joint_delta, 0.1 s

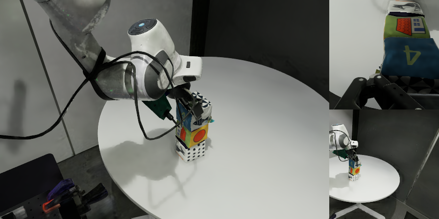R joints 8 16 -6 -135 -32 177 36, 603 63 199, 43 -3 -90, -1 100 -4, 70. Camera 192 -423 747, 41 64 -65, 84 -54 0

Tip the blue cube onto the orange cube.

R499498501499501498499460
